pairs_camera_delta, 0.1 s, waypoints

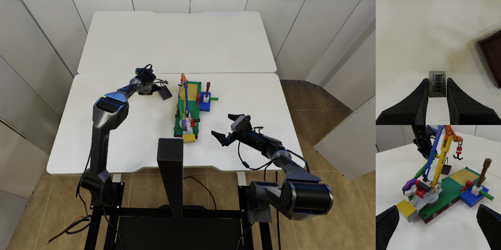R 142 -1 890, -69 -38 62, 68 -63 38, 99. L -222 -168 1129, -21 16 96, 98 0 22, 20. Camera 968, 2 -50 -87

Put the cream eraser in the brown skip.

R: position x=+0 y=+0 z=+0 rotation rx=+0.0 ry=-0.3 rz=-0.4 grip=+1 | L: position x=+3 y=+13 z=-14 rotation rx=-12.3 ry=+8.1 rz=+19.8 grip=-11
